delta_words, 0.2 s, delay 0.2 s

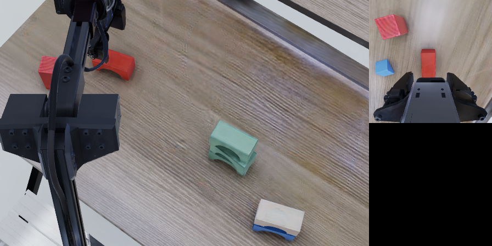R -114 761 462, 2 100 2, 35 -3 94, 55. Camera 848, 0 92 39, 100 0 0

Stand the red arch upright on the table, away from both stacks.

R near 3 tipnear 1 open 1
